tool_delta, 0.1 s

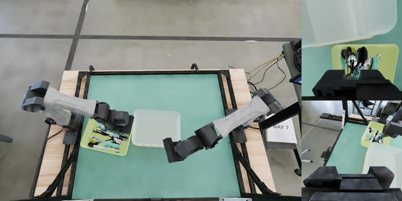R 84 871 120, -68 71 -17, -25 0 97, 31. L -215 951 274, 17 98 -4, -21 -1 -98, 7. Camera 1019, -1 91 42, 100 1 0

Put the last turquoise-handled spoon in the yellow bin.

R502502500500500500499 L502500498501501499493
